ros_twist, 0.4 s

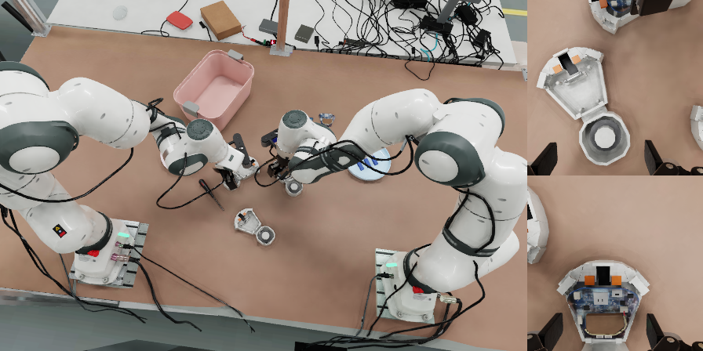R 329 -73 34, 0 0 -100, 61 -79 0, 86. L 273 126 69, 8 -15 -98, -90 -44 -1, 89. Camera -184 -28 1122, 41 3 -91, 10 -99 2

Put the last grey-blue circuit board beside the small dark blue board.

right_twist: {linear: {x: 0.002, y: 0.000, z: 0.000}, angular: {x: 0.01, y: 0.00, z: 0.00}}
right_gripper: {position: 0.046}
left_twist: {linear: {x: 0.000, y: 0.000, z: 0.000}, angular: {x: 0.00, y: 0.00, z: 0.00}}
left_gripper: {position: 0.089}
